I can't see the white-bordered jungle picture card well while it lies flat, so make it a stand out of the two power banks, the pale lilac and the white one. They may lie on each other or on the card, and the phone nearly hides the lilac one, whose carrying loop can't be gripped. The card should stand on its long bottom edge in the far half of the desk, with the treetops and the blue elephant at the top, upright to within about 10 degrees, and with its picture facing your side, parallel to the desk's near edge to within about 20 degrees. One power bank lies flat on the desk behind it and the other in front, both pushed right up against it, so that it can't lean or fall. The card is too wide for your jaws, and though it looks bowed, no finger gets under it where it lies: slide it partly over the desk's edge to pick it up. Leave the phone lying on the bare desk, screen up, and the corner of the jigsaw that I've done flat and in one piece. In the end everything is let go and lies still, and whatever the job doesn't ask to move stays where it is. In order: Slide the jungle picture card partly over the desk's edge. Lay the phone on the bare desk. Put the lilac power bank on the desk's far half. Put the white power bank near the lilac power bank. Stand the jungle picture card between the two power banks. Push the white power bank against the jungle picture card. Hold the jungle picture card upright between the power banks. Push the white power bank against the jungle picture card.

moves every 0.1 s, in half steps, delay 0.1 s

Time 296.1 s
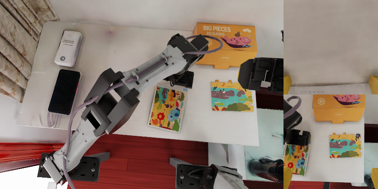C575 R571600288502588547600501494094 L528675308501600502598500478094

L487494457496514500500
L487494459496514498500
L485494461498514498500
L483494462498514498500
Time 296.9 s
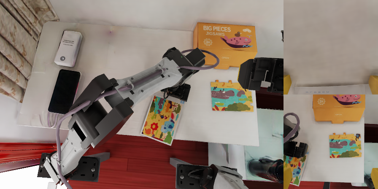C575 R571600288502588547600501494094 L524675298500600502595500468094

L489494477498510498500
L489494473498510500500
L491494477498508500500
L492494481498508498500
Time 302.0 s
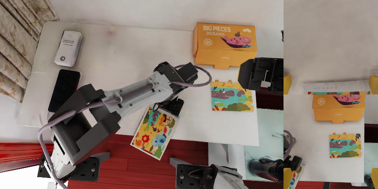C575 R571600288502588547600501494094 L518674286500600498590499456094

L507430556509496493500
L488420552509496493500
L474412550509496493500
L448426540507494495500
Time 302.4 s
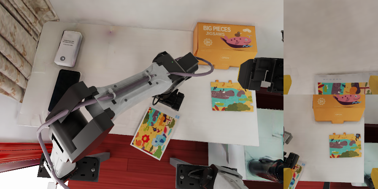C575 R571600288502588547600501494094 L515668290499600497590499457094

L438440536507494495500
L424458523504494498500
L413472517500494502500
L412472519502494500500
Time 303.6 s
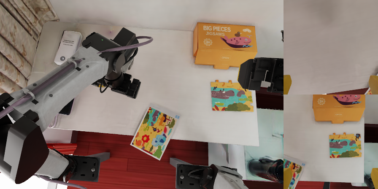C575 R571600288502588547600501494094 L478657296500600495595499469094

L415476514506496501500
L413474513506496501500
L411474513506496501500
L409474511506496501500
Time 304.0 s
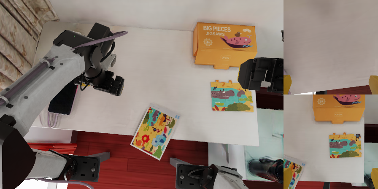C575 R571600288502588547600501494094 L465654296500600495596498473094

L410476509506496503500
L410476507506496503500
L408476507506498503500
L408478507504496503500
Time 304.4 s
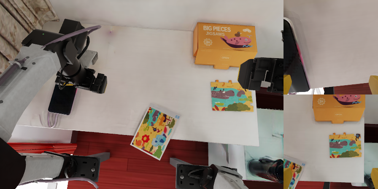C575 R571600288502588547600501494094 L451652297502600496598498478094

L410480505504498503500
L414482502507498505500
L422480503507498505500
L444484503507500505500
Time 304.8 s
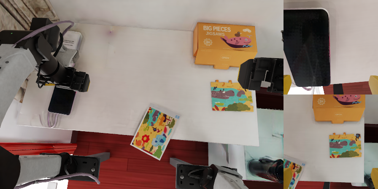C575 R571600288502588547600501494094 L438650297502600497598497482094

L452492504505500505500
L456496505505500505500
L454500504505498505500
L463500507505498505500
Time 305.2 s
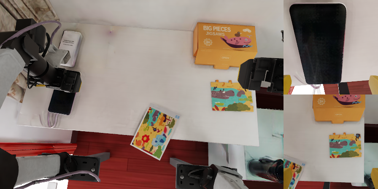C575 R571600288502588547600501494094 L432651296503600497598497483094

L473502507505500505500
L479506507503500506500
L481510506
L481512506
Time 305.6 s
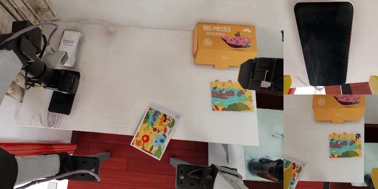C575 R571600288502588547600501494094 L430652296503600498598497482094

L481510506
L483508506
L485508508500496504500
L485506508
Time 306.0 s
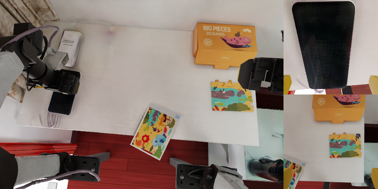C575 R571600288502588547600501494094 L430654296502600498598497482094

L485506506
L485504506
L485504506
L485502508
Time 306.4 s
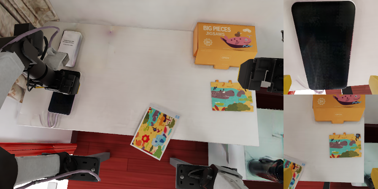C575 R571600288502588547600501494094 L430654296502600498598497482094

L485504508
L485502508
L485502508
L485504508
L485502508
L485502508
L485502508
L485502508
L477512509501494506500
L471520510501492508500
L476532501499494506500
L485542492497496504500
L491546491
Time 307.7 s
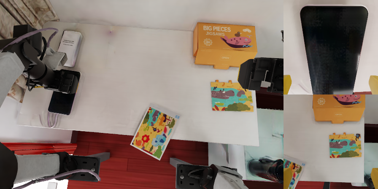C575 R571600288502588547600501494094 L427658298501600500599499484094

L493542493
L493530495
L491524495
L492524497
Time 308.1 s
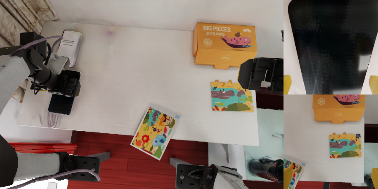C575 R571600288502588547600501494094 L427664297501600499599499484094

L492524497
L494520497
L496516497
L498516498
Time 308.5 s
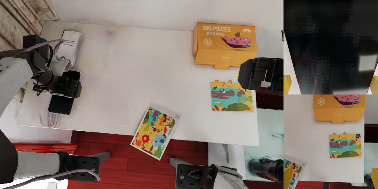C575 R571600288502588547600501494094 L427667297501600499599499484094

L500510496498500500500
L502506496
L504502498500502500493
L506502497500502500493
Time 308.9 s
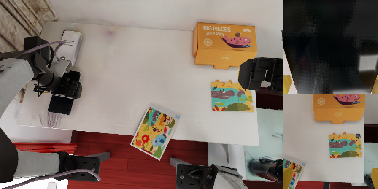C575 R571600288502588547600501494094 L427668296501600499599499484092

L506500499500502500486
L502498502500500500486
L502498502500500500486
L502498502500500500486
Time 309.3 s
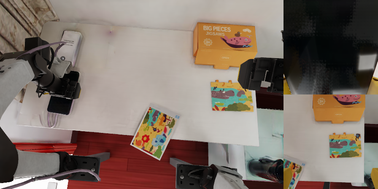C575 R571600288502588547600501494094 L428669296501600498599499484080

L500498502500500500493
L500498502500500502493
L500498502500500502493
hold
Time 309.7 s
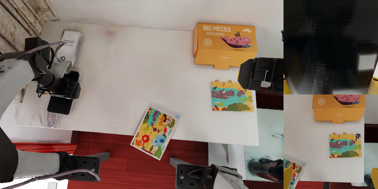C575 R571600288502588547600501494094 L428669296501600498599499484080

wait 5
L492474515508498503490
L483452528515496506490
L498436531515496506490
L514422529517498504490
L538420518517498504490
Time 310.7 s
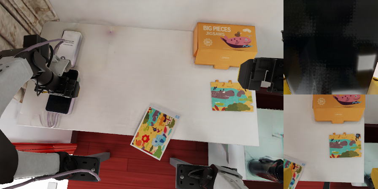C575 R571600288502588547600501494094 L428665296500600498599500484080

L556424509516496502490
L567442502514494500490
L572456497512492501490
L554468499510490501490
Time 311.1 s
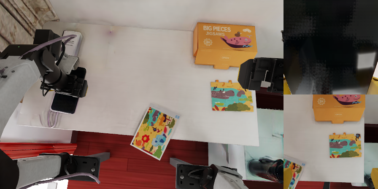C575 R571600288502588547600501494094 L438658295499600500598501481080

L550490496508490499490
L550510494504490500490
L549518488502492500490
L549534486500490498490
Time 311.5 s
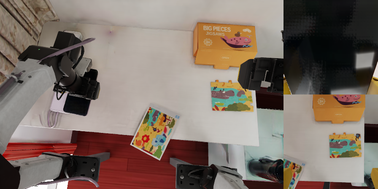C575 R571600288502588547600501494094 L449658293498600500598502481080

L543544487498490496490
L539548485495490495490
L525534487493492495490
L517528492496494497490
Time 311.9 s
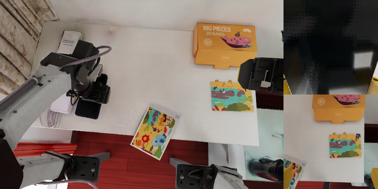C575 R571600288502588547600501494094 L456664291498600500598502482080

L515528494500494496490
L513532492
L511528491
L509522493
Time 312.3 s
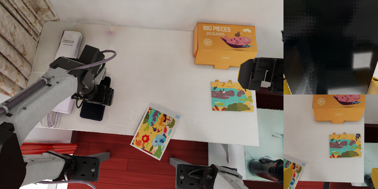C575 R571600288502588547600501494094 L458669290499600500599501484080

L505518495498498496490
L504518498
L502520498
L502516496
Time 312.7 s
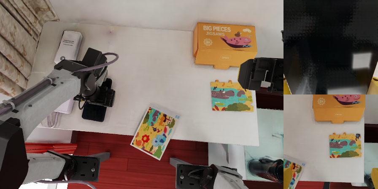C575 R571600288502588547600501494094 L458672290499600499599501484080

L502512496498500498490
L500510496
L502508498
L500506498
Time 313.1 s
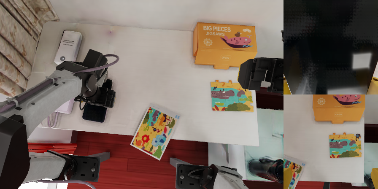C575 R571600288502588547600501494094 L458674289498600499599501484080

L502504498
hold
hold
hold
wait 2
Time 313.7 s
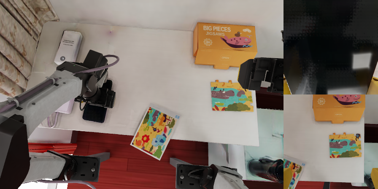C575 R571600288502588547600501494094 L458674289498600499599501484080

hold
hold
hold
hold
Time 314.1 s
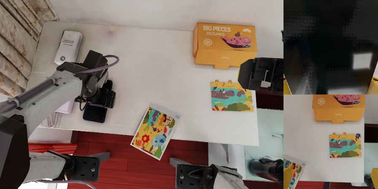C575 R571600288502588547600501494094 L459674289499600498599500484080

hold
L498502502500500498515
L500502500500502496515
L500486500502502496510
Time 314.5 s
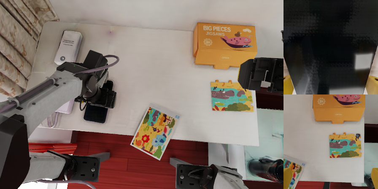C575 R571600288502588547600501494094 L459674289500600498599500484088

L498470498504502498500
L492448503506502499500
L491428509510502499500
L477410523516502500500
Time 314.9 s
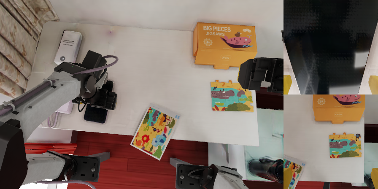C575 R571600288502588547600501494094 L459671287500600496599499484093

L464400533522502499500
L446406537524504499500
L434416536524506499500
L424436535522508499500
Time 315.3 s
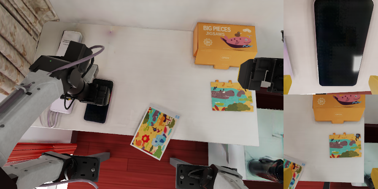C575 R571600288502588547600501494094 L453659289502600503599498486093

L419448534522508499500
L441462525516510500500
L444468521516512500500
L446472521516512500500
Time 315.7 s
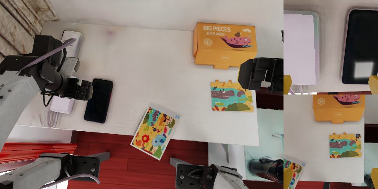C575 R571600288502588547600501494094 L440654293503600509599499487093

L444472521518510500500
L468474516514510500500
L475484511512510499500
L477492511510508499500
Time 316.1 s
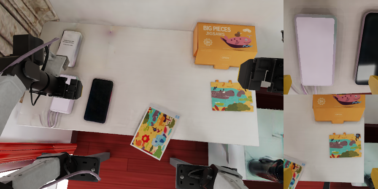C575 R571600288502588547600501494094 L433653294503599513599499486093

L473496509510506499500
L480500502506506499500
L488506499504506500500
L494510499502506500500
